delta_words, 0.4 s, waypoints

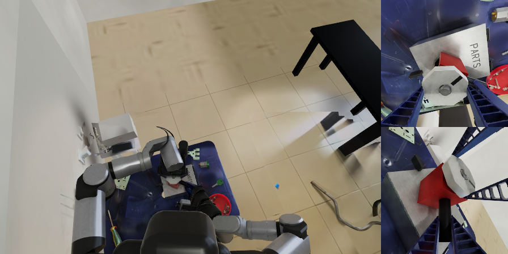R -7 1141 276, -58 42 70, 28 -71 65, 20. L -66 1100 304, 0 100 0, 100 0 -1, 68. Camera 1272, 1 89 46, 100 -1 0

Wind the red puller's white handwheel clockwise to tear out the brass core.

R left 1 tipaway 0 close 20 L down 1 near 1 cw 45 close 41
